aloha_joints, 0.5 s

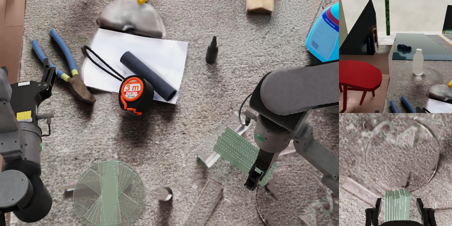R joints 89 45 -116 -114 -29 -51 61, 279 -156 33, -9 -4 -99, -54 84 1, 66. L joints 0 11 4 -102 -11 24 -4, 571 217 134, 96 -14 -24, -14 -99 1, 70. Camera 123 86 816, 38 -13 -92, -31 -95 0
[-0.002, 0.194, 0.066, -1.786, -0.198, 0.425, -0.062, 1.00, 1.558, 0.794, -2.016, -1.985, -0.510, -0.883, 1.060, 0.94]

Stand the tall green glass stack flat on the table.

[-0.002, 0.194, 0.066, -1.786, -0.198, 0.425, -0.062, 1.00, 1.587, 0.663, -2.027, -1.833, -0.477, -0.915, 1.017, 0.49]
